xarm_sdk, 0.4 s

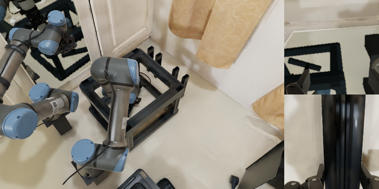R 494 53 19, -8 4 -100, 49 -87 -8, 47. L 237 327 548, 0 34 -94, -100 0 0, 80. Camera -25 -670 1494, 36 41 -84, 76 -65 0
right.set_servo_cartesian([494.1, 53.4, 19.2, -175.5, 2.9, 29.4])
right.set_gripper_position(458)
left.set_servo_cartesian([237.2, 326.8, 548.0, -179.9, 20.1, -90.0])
left.set_gripper_position(775)

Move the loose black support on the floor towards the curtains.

right.set_servo_cartesian([494.9, 53.3, 44.8, -175.4, 2.6, 29.4])
right.set_gripper_position(65)
left.set_servo_cartesian([237.5, 327.0, 548.1, -179.9, 20.1, -90.0])
left.set_gripper_position(774)
